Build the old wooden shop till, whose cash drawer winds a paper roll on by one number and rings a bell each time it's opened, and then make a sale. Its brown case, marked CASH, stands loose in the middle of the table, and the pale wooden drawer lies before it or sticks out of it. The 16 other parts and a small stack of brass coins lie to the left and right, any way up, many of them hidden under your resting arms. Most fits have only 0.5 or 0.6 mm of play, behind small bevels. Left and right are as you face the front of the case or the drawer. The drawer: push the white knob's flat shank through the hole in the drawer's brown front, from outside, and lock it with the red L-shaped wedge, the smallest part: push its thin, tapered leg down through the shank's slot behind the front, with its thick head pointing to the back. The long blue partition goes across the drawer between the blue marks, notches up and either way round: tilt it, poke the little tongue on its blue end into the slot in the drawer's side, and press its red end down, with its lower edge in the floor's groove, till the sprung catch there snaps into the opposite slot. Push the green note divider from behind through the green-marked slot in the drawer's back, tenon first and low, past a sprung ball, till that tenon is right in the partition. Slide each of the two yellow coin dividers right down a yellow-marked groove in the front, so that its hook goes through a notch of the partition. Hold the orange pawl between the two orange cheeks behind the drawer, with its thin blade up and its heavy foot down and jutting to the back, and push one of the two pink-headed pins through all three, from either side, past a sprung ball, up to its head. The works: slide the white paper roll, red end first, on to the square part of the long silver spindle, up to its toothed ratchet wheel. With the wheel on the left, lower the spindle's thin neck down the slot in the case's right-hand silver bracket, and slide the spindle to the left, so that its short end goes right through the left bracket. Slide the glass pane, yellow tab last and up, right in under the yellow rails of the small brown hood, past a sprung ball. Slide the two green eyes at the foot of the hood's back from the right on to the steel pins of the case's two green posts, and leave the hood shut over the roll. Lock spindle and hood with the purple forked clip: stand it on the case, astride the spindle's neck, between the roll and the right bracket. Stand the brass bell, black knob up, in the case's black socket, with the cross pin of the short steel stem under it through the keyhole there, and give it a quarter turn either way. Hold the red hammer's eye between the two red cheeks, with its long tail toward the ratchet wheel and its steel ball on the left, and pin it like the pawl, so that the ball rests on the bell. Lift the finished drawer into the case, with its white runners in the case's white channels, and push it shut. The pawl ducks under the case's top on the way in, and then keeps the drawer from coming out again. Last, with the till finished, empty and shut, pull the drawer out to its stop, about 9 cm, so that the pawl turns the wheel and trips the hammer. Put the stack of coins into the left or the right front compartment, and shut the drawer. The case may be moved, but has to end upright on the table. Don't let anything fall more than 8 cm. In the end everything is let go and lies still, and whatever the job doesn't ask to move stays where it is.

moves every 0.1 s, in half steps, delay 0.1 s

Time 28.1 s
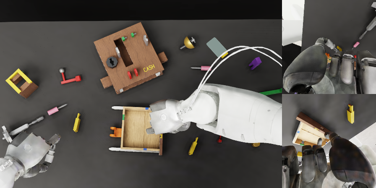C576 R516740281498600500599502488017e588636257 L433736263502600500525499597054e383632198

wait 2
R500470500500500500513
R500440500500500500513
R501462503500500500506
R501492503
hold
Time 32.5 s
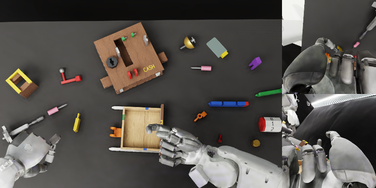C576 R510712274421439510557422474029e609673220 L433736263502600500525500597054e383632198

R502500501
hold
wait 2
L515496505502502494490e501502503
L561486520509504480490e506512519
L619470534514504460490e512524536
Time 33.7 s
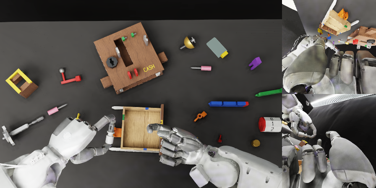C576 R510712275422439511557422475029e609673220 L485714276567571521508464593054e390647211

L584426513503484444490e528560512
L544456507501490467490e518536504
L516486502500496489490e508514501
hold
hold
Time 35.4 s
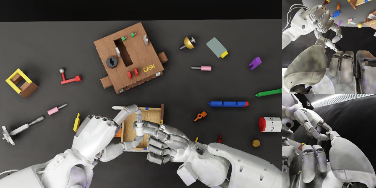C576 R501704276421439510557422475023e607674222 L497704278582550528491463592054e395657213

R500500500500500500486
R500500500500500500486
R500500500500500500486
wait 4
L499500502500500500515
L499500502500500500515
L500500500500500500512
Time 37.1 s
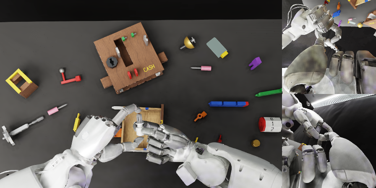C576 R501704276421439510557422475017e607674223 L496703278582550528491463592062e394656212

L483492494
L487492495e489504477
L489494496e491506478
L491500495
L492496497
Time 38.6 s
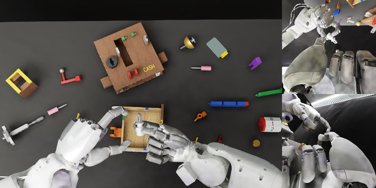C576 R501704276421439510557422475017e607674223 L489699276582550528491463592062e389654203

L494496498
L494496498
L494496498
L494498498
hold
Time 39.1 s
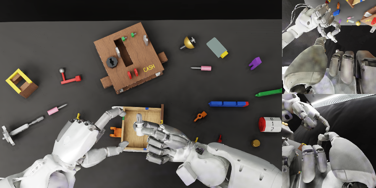C576 R501704276421439510557422475017e607674223 L487698275582550528491463592062e388653202

hold
hold
hold
L500482500500500500474
L500466500500500500474
L497456501500500500460
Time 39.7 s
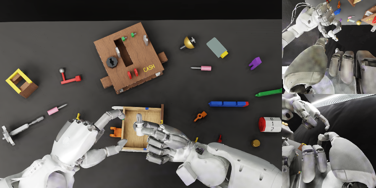C576 R501704276421439510557422475017e607674223 L487694275582550528491463592037e387651201

L497450501500500500465
L497470501500500500490
L499494502
hold
hold
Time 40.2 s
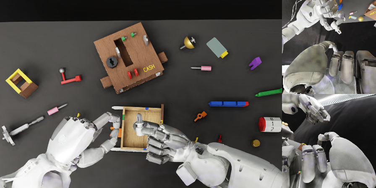C576 R501704276421439510557422475017e607674223 L487688275582550528491463593000e386649200

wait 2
L498510506496498501500e501502503
L493536519485496505500e506506513
L488570534471494509500e510510525
L483596543459490513500e516512538
L480614544450490516500e522514546
L478622539445490516500e528514553
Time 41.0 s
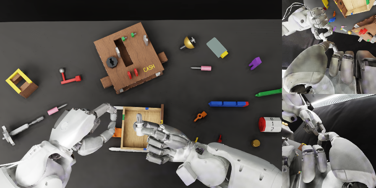C576 R501704276421439510557422475017e607674223 L483706283576563518487488598000e389651206

L478620532441490517500e533514556
L478608526439490516500e538510558
L483592517442492513500e540506559
L487574512447494511500e544504556
L495554509452494508500e544502550
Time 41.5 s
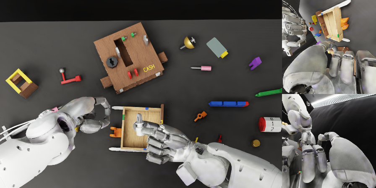C576 R501704276421439510557422475017e607674223 L476736290566574485476540588000e399653221

L497534508459496507500e539500544
L500518506467498503500e534498536
L502508505477498500500e525498526
L503504503487498500500e516498514
Le506500506
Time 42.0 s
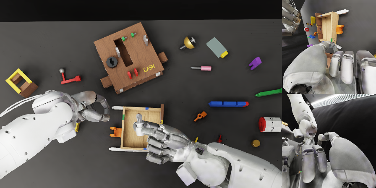C576 R501704276421439510557422475017e607674223 L475743291564568464471565571000e407653230

hold
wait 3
L503504497
L506506496
L506508496
L506508496
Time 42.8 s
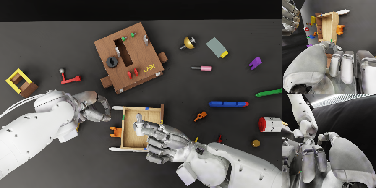C576 R501704276421439510557422475017e607674223 L476744291564568464471565570000e408654231

L505506498
L505506498
L505506498
L505506498e507492509
L503506497e507492509
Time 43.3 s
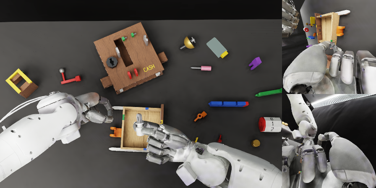C576 R501704276421439510557422475017e607674223 L478745290564567463471566570000e409654231

L504504499
L505504498
L505504498
L505506498
L506506496
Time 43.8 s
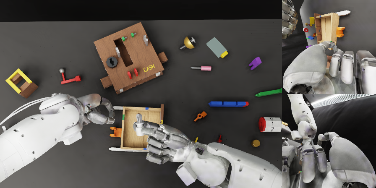C576 R501704276421439510557422475017e607674223 L479747289564568464471565570000e410654232

L503504497
hold
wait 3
R498498499503498499490e501498503
R494490498506494494490e504488512
R493482495513488488490e510474520
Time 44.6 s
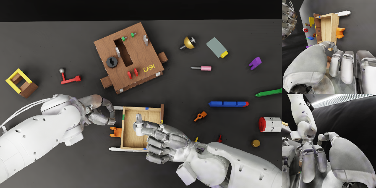C576 R500704276421440508557422475017e608673223 L479747289564568464471565570000e410654232

R491476495519484481490e513462528
R494474494526482475490e516450531
R500470494530482470490e521440531
R508472496531484467490e523432525
R517476500534484465490e523426519
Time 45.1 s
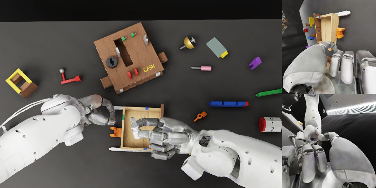C576 R499697273410460484543417466017e612660230 L479747289564568464471565570000e410654232

R526476503534488463490e525424513
R533474510534492463490e525424502
R538474514533496467490e524430494
R539474516532500469490e523436485
R538472518529502472490e522444480
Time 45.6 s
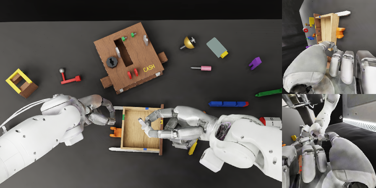C576 R507691275405499469520420443017e618641231 L479747289564568464471565570000e410654232

R536472517525504477490e519454477
R533474516523504483490e517462476
R525478513518504485490e512472479
R517482511512504490490e510482484
R511490506508502495490e506490489
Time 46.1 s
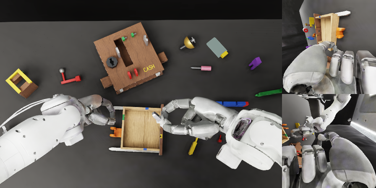C576 R516684278406522475503432427017e623631226 L479747289564568464471565570000e410654232

R506496502e501496496
R502500501
hold
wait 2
R501512503501500496490e499500504
R505544504503502486490e493502514
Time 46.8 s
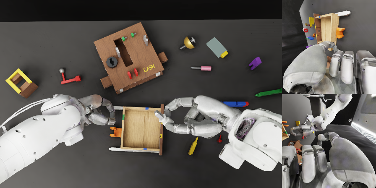C576 R516684279406525475502433426017e623630226 L479747289564568464471565570000e410654232

R511586506506502472490e484504528
R519618507510500459490e475508540
R528638506515498452490e468510548
R537646505520494450490e460514553
R541644504525490447490e454518556
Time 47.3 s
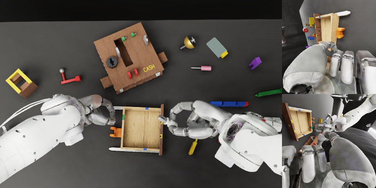C576 R522712281420557480481445419017e617632235 L479747289564568464471565570000e410654232

R542632502531486449490e448522556
R536614500535482457490e445526552
R525594501534480463490e443528545
R515574499534478472490e445528540
R505556498530476481490e450526533
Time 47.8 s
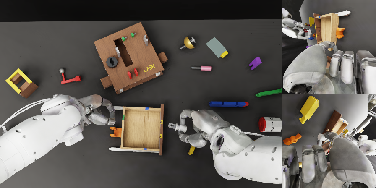C576 R532743282453588495478484404017e603638248 L479747289564568464471565570000e410654232

R498540495526478488490e457522525
R494526494520482492490e469518516
R495514496510490495490e481510510
R496506499e492504504
hold
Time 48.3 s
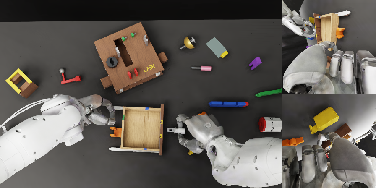C576 R531751281461592505493503400017e594642253 L479747289564568464471565570000e410654232

hold
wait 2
R498500499 L505504498
R496498499499498502490 L508508496
R496498501 L508510495
Re517510487 L508508496
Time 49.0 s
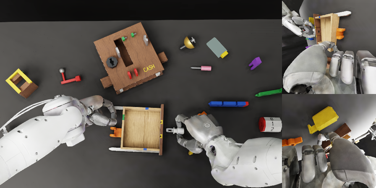C576 R530751281461592505494503400017e594643253 L480748289564568464471565570000e411655233

R498500499500498500490e521512484 L506506496
L503504497
R498500499 L503504497
R496500499 L505504498
R496500499499498502490e512510490 L505504498e507494509
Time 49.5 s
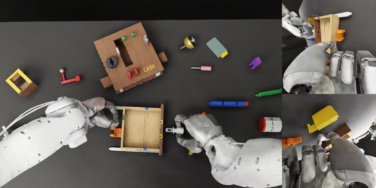C576 R530751281461592505494503400017e597644251 L482750288564568464471565570000e412656233

R496500499e516510486 L505504498e507494509
R500502500 L506502502
R497500501 L504504499
L503504497
L503504497
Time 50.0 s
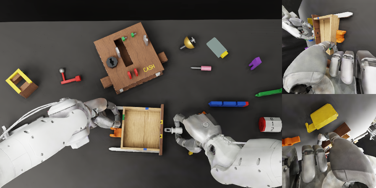C576 R529751281460591504495503400017e598646250 L483751287564568464471565570000e413655234

Re512508490 L505504498
Re513508488 L505504498
R503502499 L503504497
L503506497
L503504499
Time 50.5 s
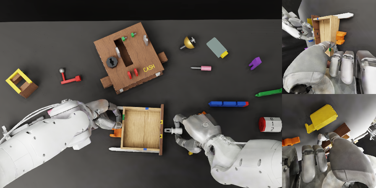C576 R529751281460592504495502400017e600647249 L484752286564568464471565570000e413656234

hold
hold
hold
hold
R498500499499498502490
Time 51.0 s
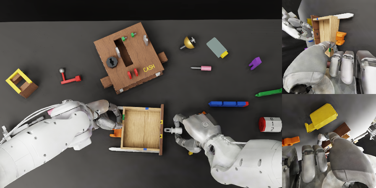C576 R529751281460591504495502400017e600647249 L484752286564568464471565570000e414656234

R496500501
R494500500
R494500500
R494500500
R494500500
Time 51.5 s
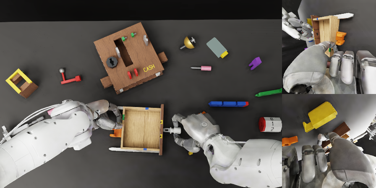C576 R528751281459591504496502400017e600647249 L484752286564568464471565570000e414656234

R494500500e505510493
R492500499e507510492
R494502500
R491500501
R494500500
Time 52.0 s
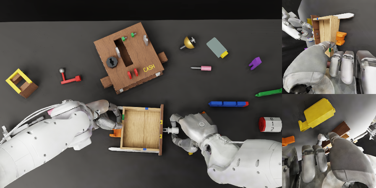C576 R526751281459591504496502400017e600649248 L484752286564568464471565570000e414656234

R496500501
R494500500
R492500499
R491500501
R493500502
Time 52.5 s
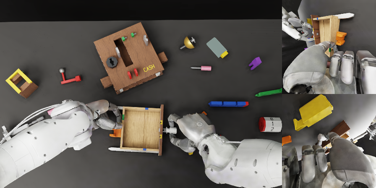C576 R524751281459591504496502400017e599649249 L484752286564568464471565570000e414656234

R494500500
R492500499
R492500499
R492500499e504508495
R493500502e504508495
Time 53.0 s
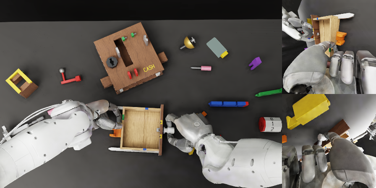C576 R522751281459591504496502400017e598650249 L484752286564568464471565570000e414656234

R496500501
R492500499
R492500499
R494500500
R500500500
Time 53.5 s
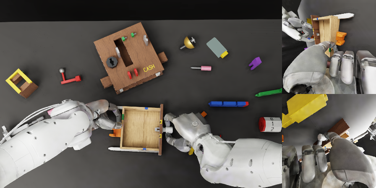C576 R521751282460591504496502400017e598651249 L484752287564568464470565570000e414656234

hold
hold
hold
hold
R498500499500500500515
R498500499500500500515
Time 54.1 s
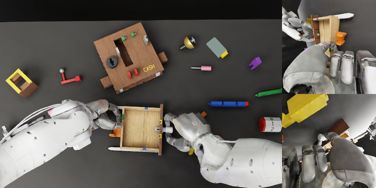C576 R522751282459591504496502400017e598651249 L484752287564568464471565570000e414656234

R500500500500500500512
hold
hold
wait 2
R506484500 L481480510
R513468500 L462458523
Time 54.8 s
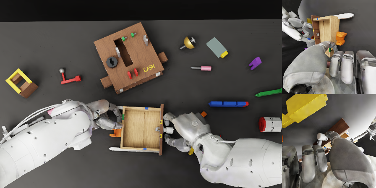C576 R522751281459591504496502400027e598650249 L484752287564567463471565570000e413656234

R512476502 L472472518
R506490502 L492494505
R504494501
R504494499
R504494499
